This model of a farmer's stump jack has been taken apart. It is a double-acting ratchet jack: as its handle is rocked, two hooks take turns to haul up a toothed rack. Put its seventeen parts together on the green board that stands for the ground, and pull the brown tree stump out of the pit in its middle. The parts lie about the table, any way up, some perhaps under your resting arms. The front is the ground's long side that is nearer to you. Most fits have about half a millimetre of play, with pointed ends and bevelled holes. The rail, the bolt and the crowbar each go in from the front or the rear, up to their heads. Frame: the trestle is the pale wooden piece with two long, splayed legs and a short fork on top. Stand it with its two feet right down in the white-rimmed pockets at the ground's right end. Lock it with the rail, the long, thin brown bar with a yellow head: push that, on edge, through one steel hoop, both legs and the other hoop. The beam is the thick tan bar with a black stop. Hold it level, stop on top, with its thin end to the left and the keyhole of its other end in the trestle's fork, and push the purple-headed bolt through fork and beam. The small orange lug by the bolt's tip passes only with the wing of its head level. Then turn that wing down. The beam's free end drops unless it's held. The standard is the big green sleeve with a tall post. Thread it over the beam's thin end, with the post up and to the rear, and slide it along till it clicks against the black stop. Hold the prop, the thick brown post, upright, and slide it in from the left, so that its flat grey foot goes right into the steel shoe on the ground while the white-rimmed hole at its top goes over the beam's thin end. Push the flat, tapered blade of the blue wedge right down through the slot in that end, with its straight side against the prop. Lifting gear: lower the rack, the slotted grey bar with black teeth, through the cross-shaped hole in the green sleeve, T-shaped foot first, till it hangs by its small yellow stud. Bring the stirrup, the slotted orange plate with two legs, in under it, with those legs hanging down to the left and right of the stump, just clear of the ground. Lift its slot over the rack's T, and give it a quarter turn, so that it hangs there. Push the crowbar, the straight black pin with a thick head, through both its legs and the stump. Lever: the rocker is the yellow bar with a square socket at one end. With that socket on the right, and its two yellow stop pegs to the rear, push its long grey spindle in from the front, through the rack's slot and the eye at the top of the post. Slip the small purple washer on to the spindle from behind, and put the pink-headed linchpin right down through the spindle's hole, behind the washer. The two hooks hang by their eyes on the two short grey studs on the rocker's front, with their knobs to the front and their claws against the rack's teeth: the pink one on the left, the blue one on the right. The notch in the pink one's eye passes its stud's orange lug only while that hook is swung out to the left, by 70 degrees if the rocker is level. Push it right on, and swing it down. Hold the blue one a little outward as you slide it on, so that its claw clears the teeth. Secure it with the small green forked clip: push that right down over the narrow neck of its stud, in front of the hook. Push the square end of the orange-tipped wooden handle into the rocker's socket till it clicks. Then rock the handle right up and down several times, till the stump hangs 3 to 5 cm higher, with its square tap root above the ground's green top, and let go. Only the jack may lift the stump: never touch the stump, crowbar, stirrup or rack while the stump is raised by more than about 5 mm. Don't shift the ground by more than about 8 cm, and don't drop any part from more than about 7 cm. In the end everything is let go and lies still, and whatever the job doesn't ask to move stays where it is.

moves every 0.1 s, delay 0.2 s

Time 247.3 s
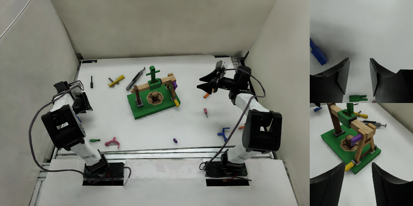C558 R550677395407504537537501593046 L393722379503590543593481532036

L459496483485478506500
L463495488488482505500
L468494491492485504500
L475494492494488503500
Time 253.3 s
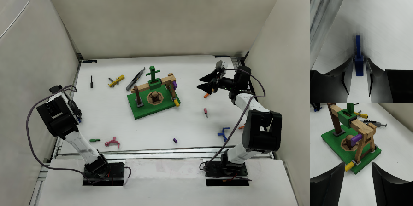C558 R550678394407505537537504593046 L376736373485597521580499559013

R475495481484498498500 L501500498499500499488
R466490479483496497500 L504500495498500499488
R472489485487497497500 L504500495
R470494485486497496500 L503491495
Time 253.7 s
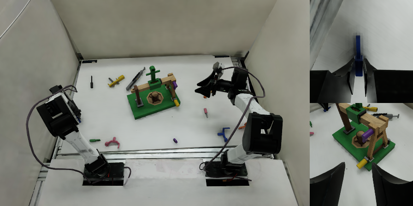C558 R545679388406511533534520592046 L376736373486597521580499559013

R468501486482497494500 L501482496498502500490
R472502489485498495500 L501481497
R467502487483497493500 L504471500500508503490
R467508487481497492500 L507463505503513506490
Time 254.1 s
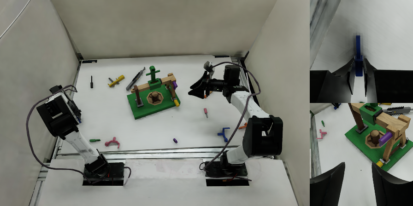C558 R534677383405518524529530591046 L377736372487597519581499559013

R472507491483498492500 L508464506504513506490
R468509489482496491500 L514468505504517507490
R467512488480497489500 L521477502502520507490
R473510491484497490500 L520485499500518506490
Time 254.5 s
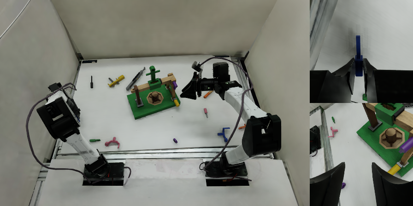C558 R525677379405526517527541587046 L378728372485596522586501551013

R468510487483496489500 L524489495500520506490
R468511485482496487500 L524490495500521507490
R473509489485497489500 L519491495500517506490
R469510486484495487500 L520489498502520507490
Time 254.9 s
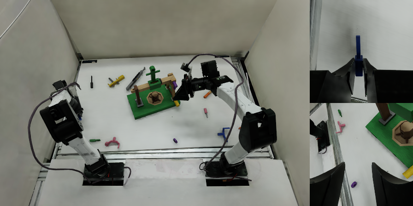C558 R515679376407536507526552582046 L384726371486596524593505535013

R469512484483495484500 L520488499502522508490
R475509489487496487500 L517492498502518507490
R470512485487494485500 L520490499502520507490
R470514484486494483500 L521490500503521508490
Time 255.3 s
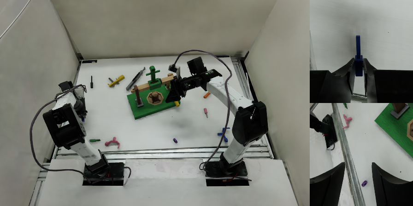C558 R504681372411546495526559576046 L391724370487595527598509517013

R475510490489495486500 L517492499502517507490
R470514494491495488500 L517491500503517507490
R470516498493496489500 L514491501503515507490
R462514507496496491500 L516493498502517507490
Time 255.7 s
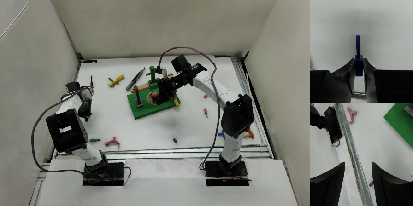C558 R496683368418554484528564572046 L397722370488595530599513500013

R468512505498496493500 L513493499502513506490
R475519493496496493500 L516492499503516507490
R483524485495497492500 L519491498503519508490
R487518488497498494500 L526491496503524510490
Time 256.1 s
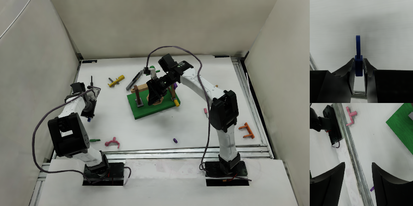C558 R485687370422558479528564572046 L401721370489594533598516487013

R490514492498498496500 L528489497504526511490
R494510496499499497500 L527490497504526511490
R497508500 L526490497504526511490
R497508500 L525491497504526511490
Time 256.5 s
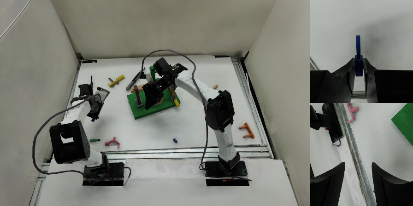C558 R483690367424560476529565571046 L411719368492593537591522464013

R497508500 L526491497504526511490
R497507500 L526491496504526511490
R497504500 L526491497505526511490
R497500499 L526492496505525511490
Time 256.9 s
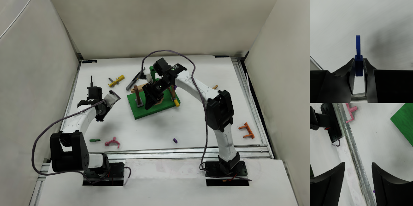C558 R483692368425561476530565570046 L421717367496591541576530442013

R498497499 L526492495505525511490
R500496500 L526492496506525511490
R500497500 L526492496506525511490
R501497500 L526492496506525512490
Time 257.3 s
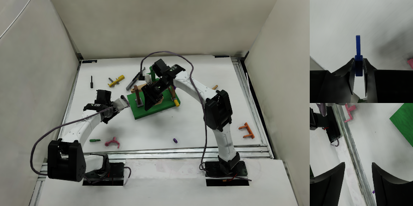C558 R482693367425562475530564570046 L430715366501589546555538426013

R501498500 L526492497507525511490
L526492498507524511490
L526492497508524511490
L528490499508524511490
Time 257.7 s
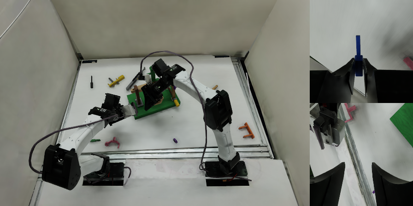C558 R482692367425562475530564570046 L440713364506587549531545416013

L528491498509525510490
L528490499509524510490
L528490499510524510490
L529489500511525509490
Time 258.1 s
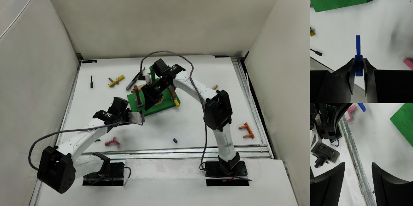C558 R482692367425562475530564570046 L450711363512585551504551414014

L530490500511525509490
L530489499512525509490
L531489499512525508490
L532489499512525508490
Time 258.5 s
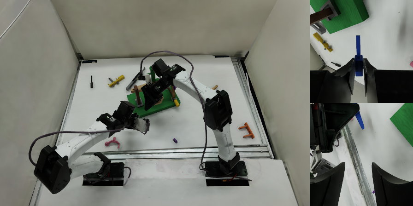C558 R482692367425562475530564570046 L460709361520583552478556420014

L531488500512524508490
L532488499513525507490
L534488499513525507490
L534489498513525507490
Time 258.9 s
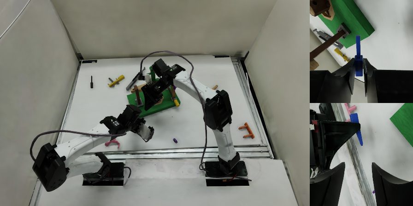C558 R482692367425562475530564570046 L470706359528580552455559433014

L532490498513523506490
L526492499511518505490
L522493500510515504490
L519495500508513503490
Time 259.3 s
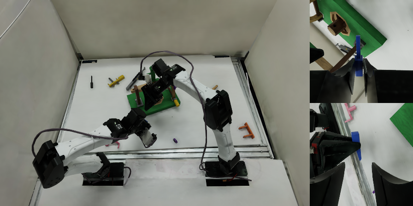C558 R482692367425562475530564570046 L480704358536577552438562451014

L517495499507511503490
L516495499506510502490
L514495499506508501490
L513495499505508501490
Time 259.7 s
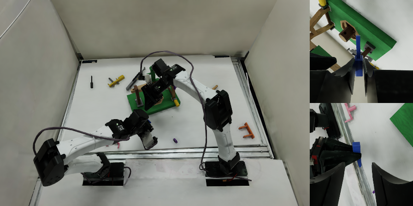C558 R482692367425562475530564570046 L484703357539576552431561462014

L514495499505507500490
L514496499505508500490
L513496499504506500490
L510496500504505499490
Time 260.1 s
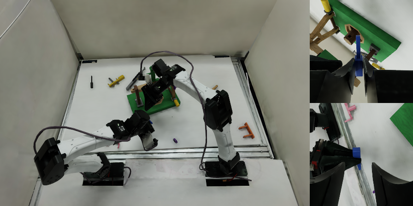C558 R482692367425562475530565570046 L486703356541576551427561468014

L508497499503503499490
L507497500502502498490
L506497500
L506498500
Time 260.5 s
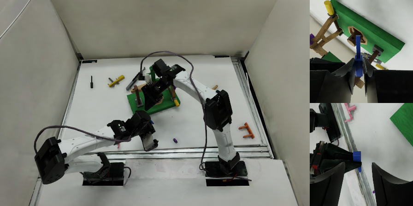C558 R482692367425562475530565570046 L487703356542575551426561471014

L505498500
L504499499
hold
hold
